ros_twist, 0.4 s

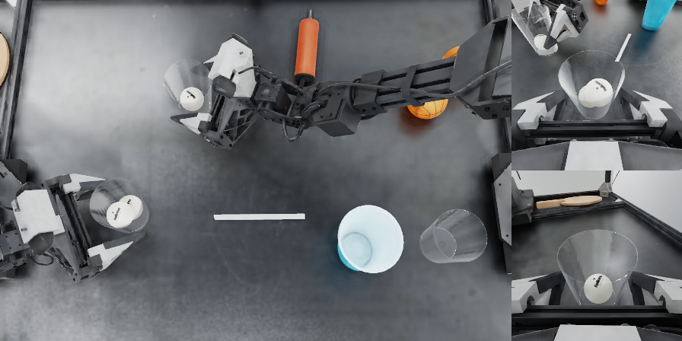R 198 115 44, 30 85 -42, 94 -33 0, 81. L 7 201 42, 39 -82 -42, -91 -42 -1, 80. Camera -156 -1 809, 28 1 -96, -1 -100 -1

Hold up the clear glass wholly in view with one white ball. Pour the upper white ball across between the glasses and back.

right_twist: {linear: {x: 0.000, y: 0.001, z: 0.002}, angular: {x: 0.00, y: 0.00, z: 0.02}}
right_gripper: {position: 0.076}
left_twist: {linear: {x: -0.002, y: 0.001, z: 0.000}, angular: {x: 0.02, y: 0.01, z: 0.00}}
left_gripper: {position: 0.075}
